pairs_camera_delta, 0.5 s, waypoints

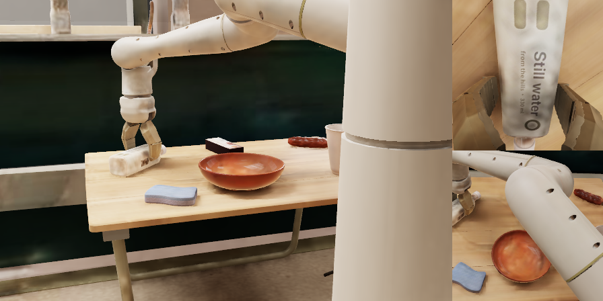R -233 9 1272, 1 97 24, -92 -9 39, 111. Camera 345, 0 -97 -24

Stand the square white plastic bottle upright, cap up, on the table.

position x=+0 y=+0 z=+0 grip=-74
